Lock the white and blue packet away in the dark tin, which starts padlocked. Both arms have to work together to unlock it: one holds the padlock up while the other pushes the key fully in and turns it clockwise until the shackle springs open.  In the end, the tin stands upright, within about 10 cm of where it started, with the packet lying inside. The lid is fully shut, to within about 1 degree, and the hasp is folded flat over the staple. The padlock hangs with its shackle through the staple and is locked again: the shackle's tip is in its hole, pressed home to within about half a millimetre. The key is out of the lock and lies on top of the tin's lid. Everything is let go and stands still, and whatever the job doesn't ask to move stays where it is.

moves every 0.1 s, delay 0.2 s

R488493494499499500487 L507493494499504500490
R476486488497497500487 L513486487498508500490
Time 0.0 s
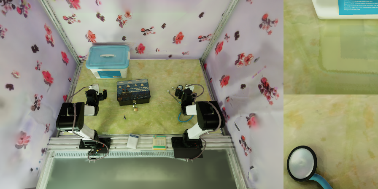C560 R586723389526543586595503470093 L411717384483546587599509514093

R467478483497497500493 L518479482497511500495
R479482486 L516483486498510500500
R481491484496502501494 L519490484495511501490
R478497482494502500494 L522497481492513501490
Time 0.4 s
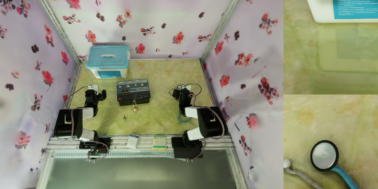C560 R577719387520544588597502477081 L413711382487545588599508511084

R469491480495500500500 L526490478492515501494
R480487488 L521490484495513501500
R482487489498504501493 L522493486495514501493
R477489488498503501493 L524494486494515501493
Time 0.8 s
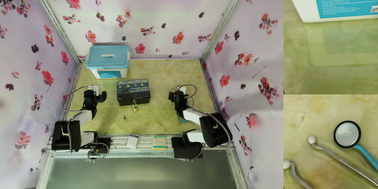C560 R569719381517549585598500481076 L416708378494548587600508502075

R467487485498501502500 L528488485495517501500
R478486489500503502500 L523484491498514501500
R480486489500504502494 L524486492498515501495
R477487487499504501494 L526490490497516501495
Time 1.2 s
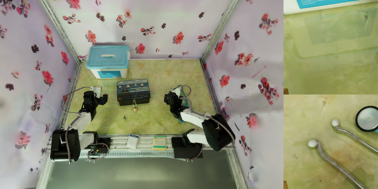C560 R557719375512554583599499486069 L423707373505554584599507489068

R467486484499502501500 L530490488497518500500
R478487490500503501500 L525487492499515500500
R481492489499504500493 L525487492499516500495
R479496486497504499493 L527488491499517500495
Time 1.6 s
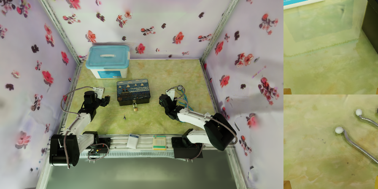C560 R548718371509556582599500489064 L428707370514558580597506479064

R469494483497502499500 L531487489499519500500
R478492488498503500500 L525486492500515500500
R481493488498504499494 L525486491500516500495
R479495486498503498494 L526486490499517500495
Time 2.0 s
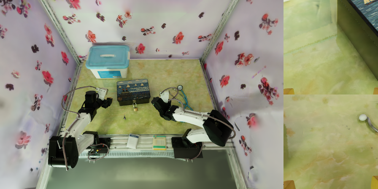C560 R536717365505560580600500494058 L435707367526562574593504464059

R469494482497501498500 L530486488499519499500
R479493487 L525486491500515499500
R481493488499503499494 L524488490500515499494
R479495487499503498494 L524489489499515499494
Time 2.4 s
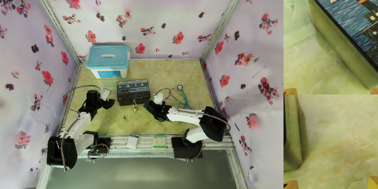C560 R527717360503563578600500497053 L441707365534564569589503454055

R469495483498501498500 L527487488499517499500
R479495488 L521487492500514499500
R481496489499502498495 L516490494500511499500
R479499487499502497495 L511492496500508499500
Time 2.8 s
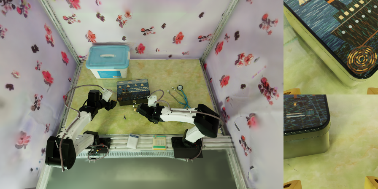C560 R515717355499566575600502500047 L448706362543565562582500443050

R473501485498500497500 L510493497500507500500
R470503483498499498500 L510492498501506500500
R471505483498500498500 L509491499501506499500
R473506484497500498500 L508491500501505499500
